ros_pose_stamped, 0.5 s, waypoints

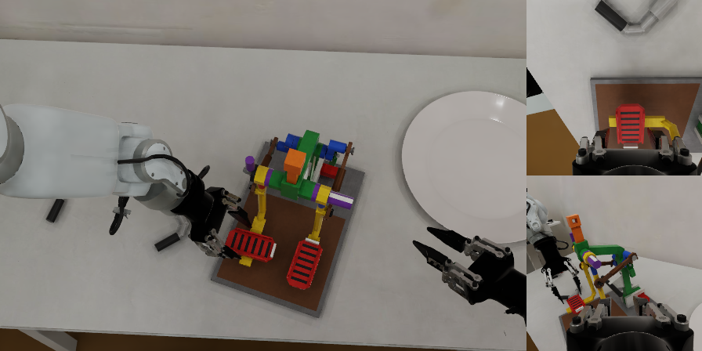R 431 -214 221, 58 72 -37, 72 -67 -17, 34. L 451 61 89, -8 -49 -87, 98 -22 3, 58. Camera 113 -1 1092, 42 3 -91, 8 -100 0
right_pose: {position: {x: 0.4311, y: -0.2138, z: 0.2211}, orientation: {x: -0.775, y: -0.288, z: -0.483, w: 0.287}}
right_gripper: {position: 0.0343}
left_pose: {position: {x: 0.4512, y: 0.0614, z: 0.0891}, orientation: {x: 0.757, y: 0.601, z: -0.192, w: 0.174}}
left_gripper: {position: 0.0577}

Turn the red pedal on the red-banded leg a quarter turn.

right_pose: {position: {x: 0.4311, y: -0.2138, z: 0.2211}, orientation: {x: -0.776, y: -0.287, z: -0.482, w: 0.287}}
right_gripper: {position: 0.0351}
left_pose: {position: {x: 0.4528, y: 0.0533, z: 0.0762}, orientation: {x: 0.758, y: 0.600, z: -0.188, w: 0.175}}
left_gripper: {position: 0.0570}
